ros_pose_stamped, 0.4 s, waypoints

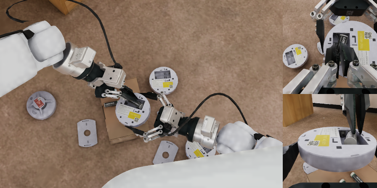R 363 24 216, 49 85 -18, 87 -50 0, 97. L 385 11 241, -35 -62 -70, -86 50 -1, 8. Camera 102 37 1192, 30 -5 -95, -16 -99 0
right_pose: {position: {x: 0.3634, y: 0.0241, z: 0.2157}, orientation: {x: -0.665, y: -0.385, z: -0.555, w: 0.318}}
right_gripper: {position: 0.0967}
left_pose: {position: {x: 0.3846, y: 0.0108, z: 0.2408}, orientation: {x: 0.459, y: -0.800, z: 0.197, w: 0.334}}
left_gripper: {position: 0.0076}

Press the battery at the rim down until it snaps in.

right_pose: {position: {x: 0.3635, y: 0.0243, z: 0.2164}, orientation: {x: -0.665, y: -0.385, z: -0.555, w: 0.318}}
right_gripper: {position: 0.0562}
left_pose: {position: {x: 0.3807, y: 0.0107, z: 0.2305}, orientation: {x: 0.458, y: -0.800, z: 0.197, w: 0.334}}
left_gripper: {position: 0.0206}
